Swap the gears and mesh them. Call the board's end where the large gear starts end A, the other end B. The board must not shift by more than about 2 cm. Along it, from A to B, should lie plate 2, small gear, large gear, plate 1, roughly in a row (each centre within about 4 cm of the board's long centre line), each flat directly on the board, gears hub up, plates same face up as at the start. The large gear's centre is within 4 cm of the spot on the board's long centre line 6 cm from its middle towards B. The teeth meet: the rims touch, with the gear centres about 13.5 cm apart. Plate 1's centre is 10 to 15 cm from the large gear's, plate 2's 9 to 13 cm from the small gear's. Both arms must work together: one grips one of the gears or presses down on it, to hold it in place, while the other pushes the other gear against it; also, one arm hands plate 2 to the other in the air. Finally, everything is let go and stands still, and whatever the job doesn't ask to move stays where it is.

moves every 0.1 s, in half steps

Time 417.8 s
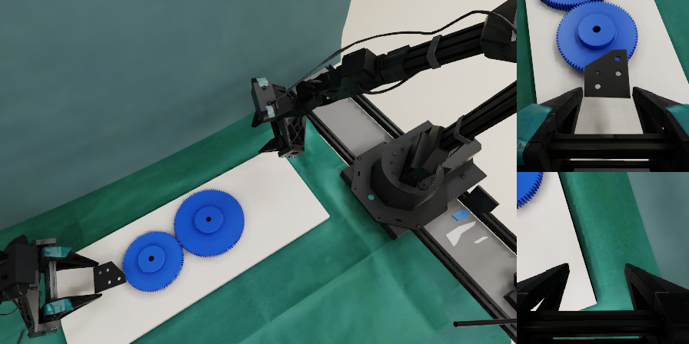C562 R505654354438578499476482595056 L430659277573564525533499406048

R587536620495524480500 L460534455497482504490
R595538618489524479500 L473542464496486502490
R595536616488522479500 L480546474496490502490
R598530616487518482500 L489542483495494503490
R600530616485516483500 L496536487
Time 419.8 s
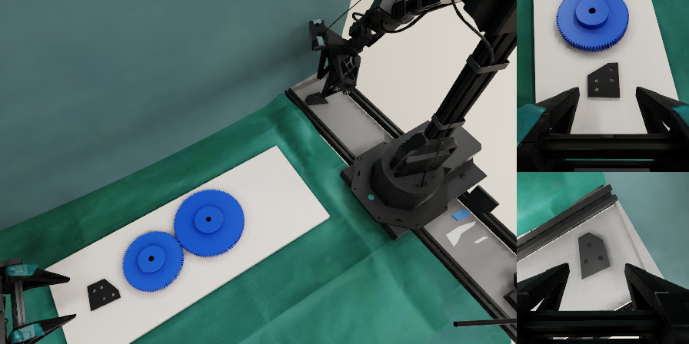C562 R545665400459591498494500600056 L423654269570565530540499408056

L501496506
L499496507
L499496507
L500498504
hold
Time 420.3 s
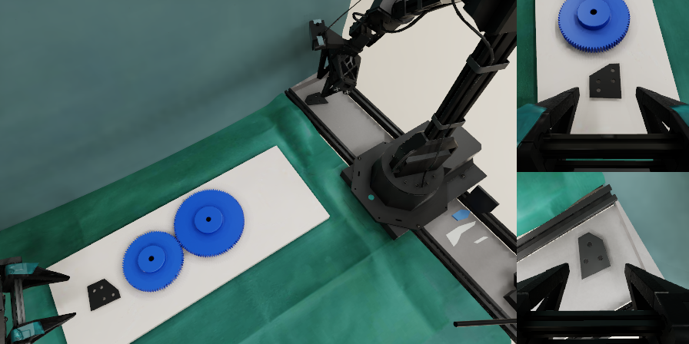C562 R545665400458591498494500600056 L423653270570565530540499408056

hold
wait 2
R499508498
R496518497500498500500
R495532498
R493546495500496500500
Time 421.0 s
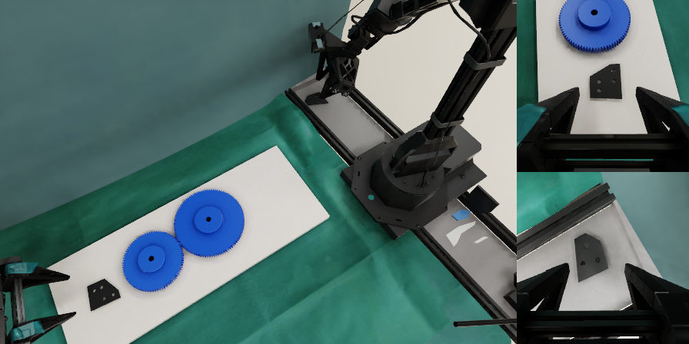C562 R544669401458591498494499600056 L423653270570565530540499408056

R493548490
R494544487
R496530488
R498520487
R498514487
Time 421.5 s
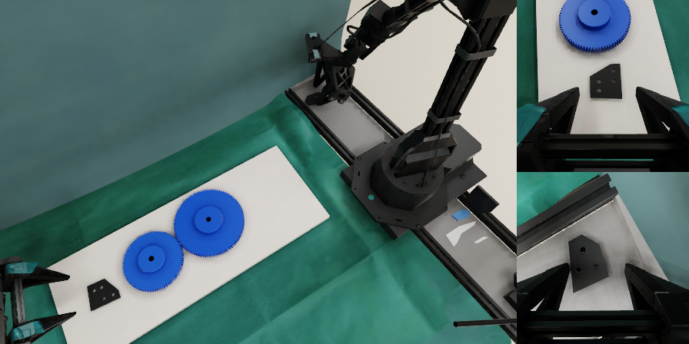C562 R544675401458591498493499600056 L423653270570565530540499408056

R498512487
R498510487
R498510487
R500510487
R499510485
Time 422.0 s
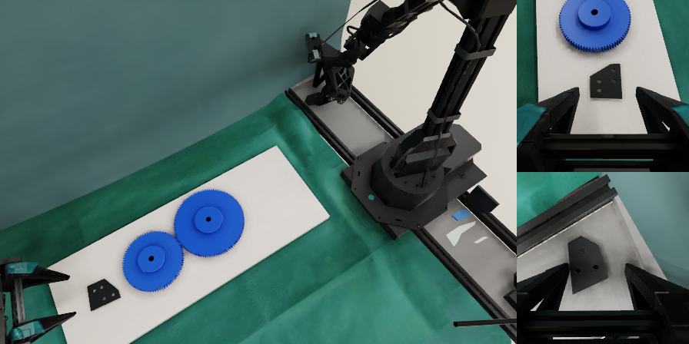C562 R543675401458591498493499600056 L423653270570565530540499409056

R500510487496496497484
R500510487496496497484
R501510488498496496490
R503508487
R502508490
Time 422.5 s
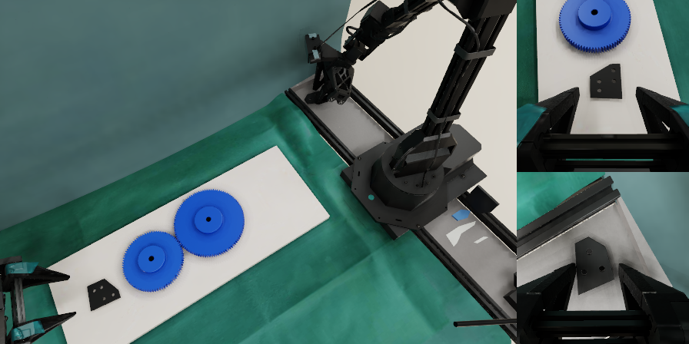C562 R543675401457590497493500600042 L423653270570565530540499409056

R502508490
R502508490
R504508489
R502508490499498498492
R501508488499498498492
R502508490499498498494
R502508490499498498495
R504508489499498498495
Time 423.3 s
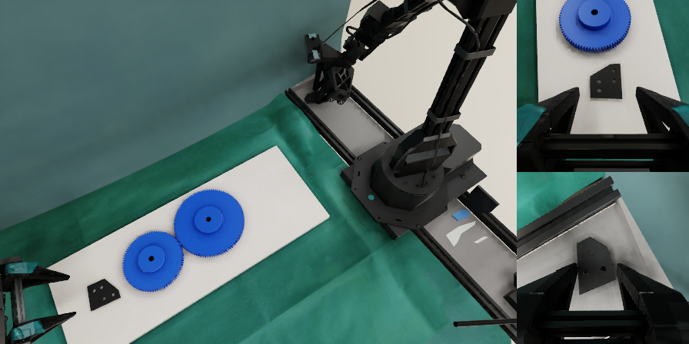C562 R543675401457590497493500600039 L423653270570565530540499409056

R502508490499498498462
R503508492
R503506492
R503508492
R503508492
R503508492
R503508492
R503508492
R503508492
R503508492
R503508492
R503508492
R503508492
R503508492
R503508492
R503508492
R503508492
R503506492
R503504492
R504502494
R504494494
R502484495
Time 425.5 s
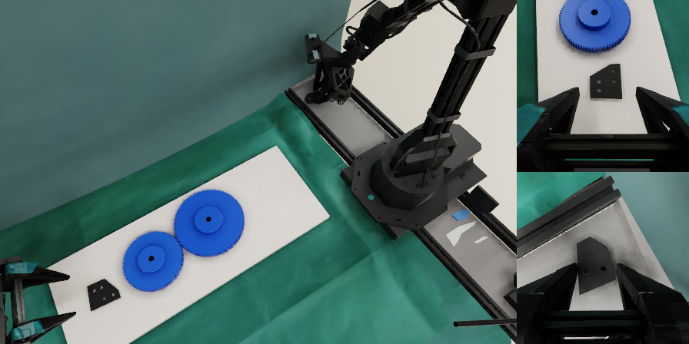C562 R543675401458591497492500600038 L423653270570565530540499409056

R502470490
R498456492
R491450482503494501490
R486450471504490500490
R472456453505484502490
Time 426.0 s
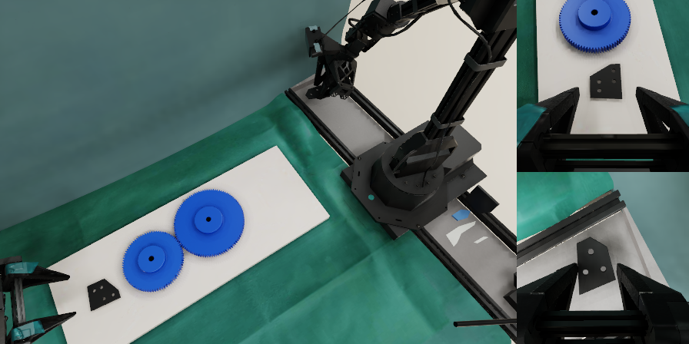C562 R542667398458591497489498599038 L423653270570565530540499409056

R464462442505480502490
R458474434506478504490
R457480432508478503490
R455488428508474503490
R455492428509472504490
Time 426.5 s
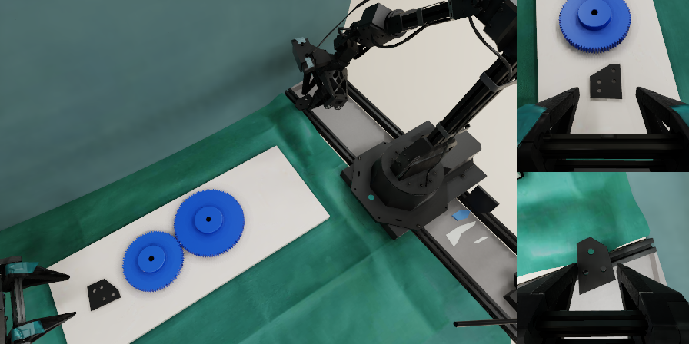C562 R533662384457590494472493596038 L423653270570565530540499409056

R454496425507470505490
R455498422507470505490
R456498426504470504490
R459500427504470504490
R461498426502470504490
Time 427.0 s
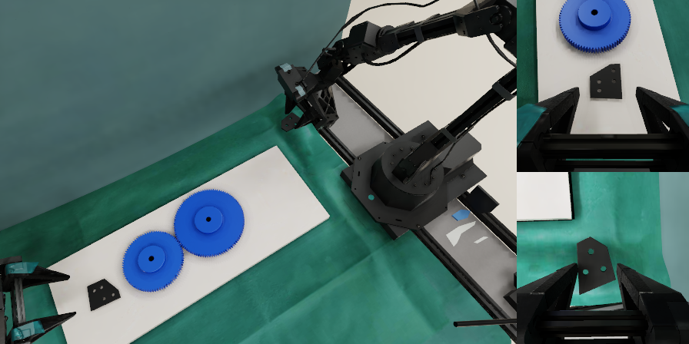C562 R523662368456589489452487587038 L423653270570565530540499409056

R463500420501468502490
R463500418500466500490
R465500417498466501490
R468498418497468499490
R472500416496468497490
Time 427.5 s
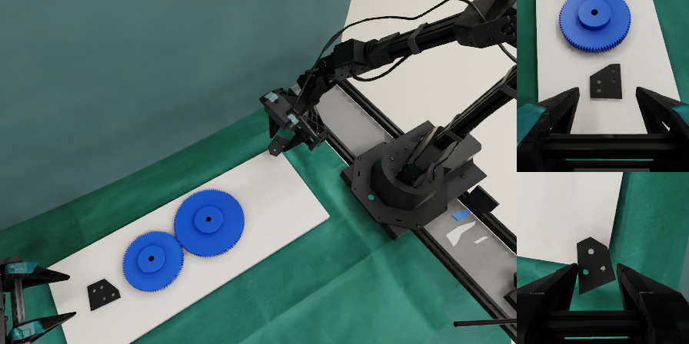C562 R516662353459589479433487573038 L423653270570565530540499409056

R472500418496468496490
R472500422495468494490
R472500425493468490490
R468500422493468490490
R471508427495470489490
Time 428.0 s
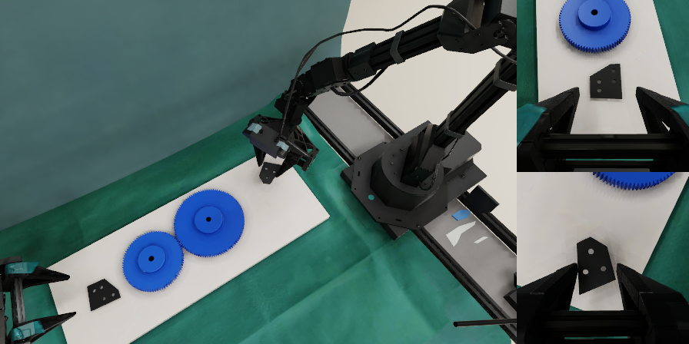C562 R509663334472590465416495554038 L423653270570565530540499409056

R472514434496474491490
R480520450496482493490
R482526464497486495490
R488524479498492496490
R490520489
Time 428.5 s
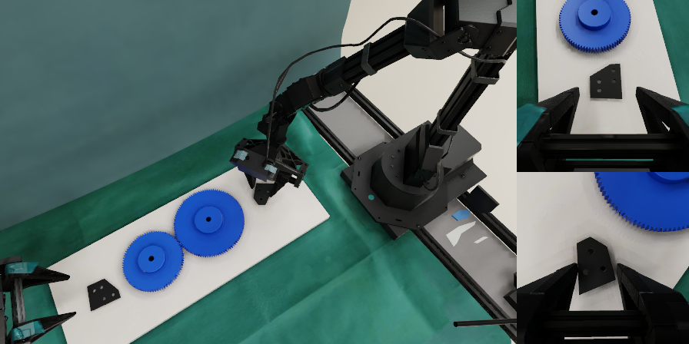C562 R506668325482590460410501544038 L423653270570565530540499409056

R494512496
R495504498
R496500497
R498502496
R496496497
R499492498
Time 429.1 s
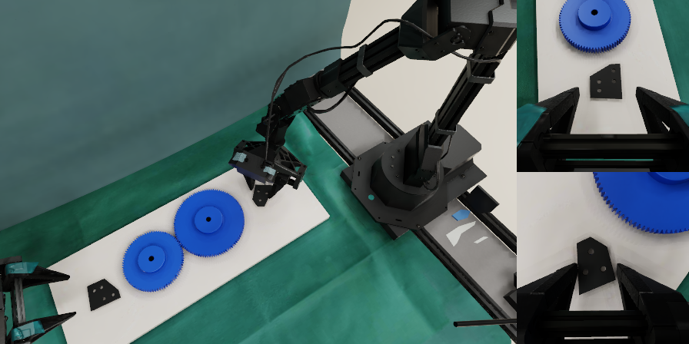C562 R506669324482590460410501543038 L423653270570565530540499409056

R498470501501498502514
R500450504501500502514
R500432509501500502513
R502426513
R503438514
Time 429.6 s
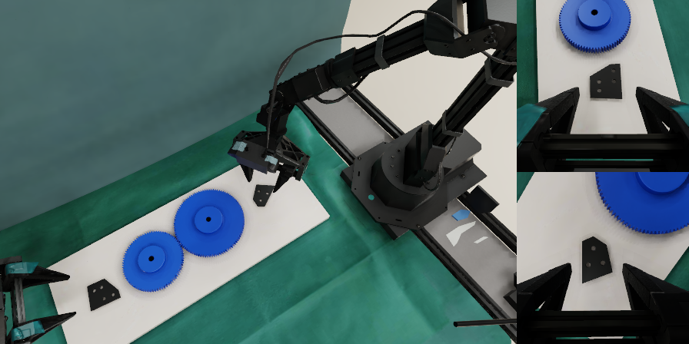C562 R507659325482590460409501542051 L423653270570565530540499409056

R502452513
R502472508
R499484507
R498490505
R497492504
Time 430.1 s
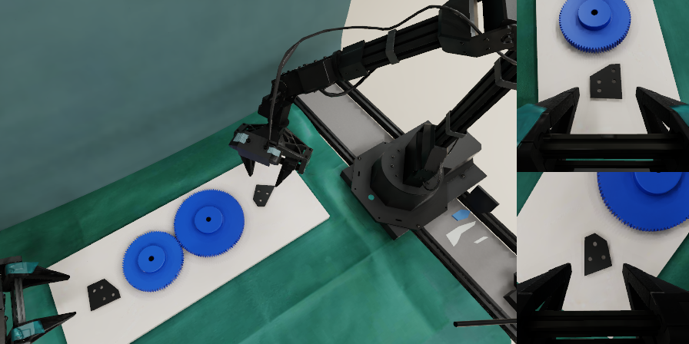C562 R507655326483590460409501542051 L423653270570565530540499409056

R496492506
R497492504
R496492504
R497496504
R500498500
hold
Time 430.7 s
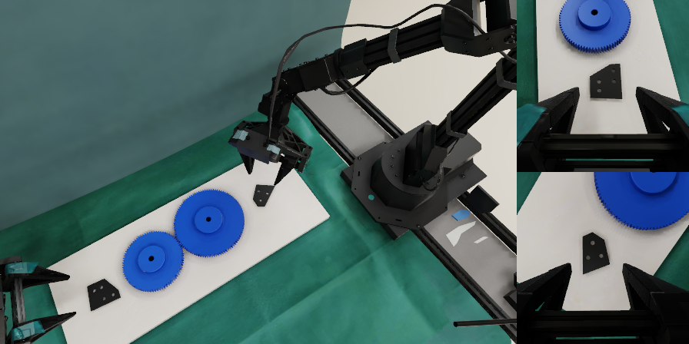C562 R507654326482590460410500543051 L423653270570565530540499409056

hold
hold
hold
hold
hold
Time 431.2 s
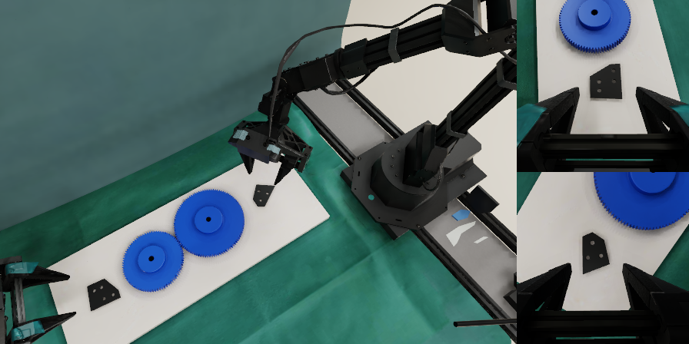C562 R507654326481590461410500543051 L423653270570565530540499409056

hold
hold
hold
hold
hold
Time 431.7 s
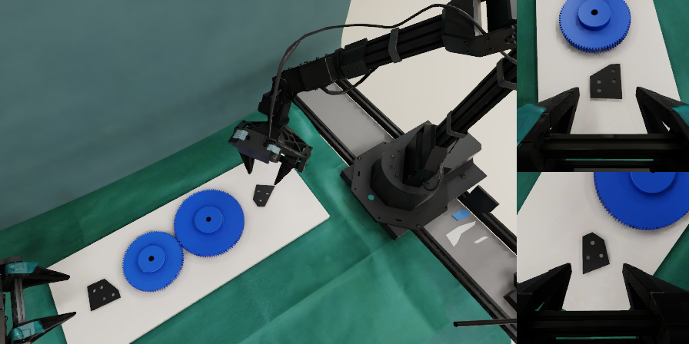C562 R507654326481590461410500543051 L423653270570565530540499409056

done
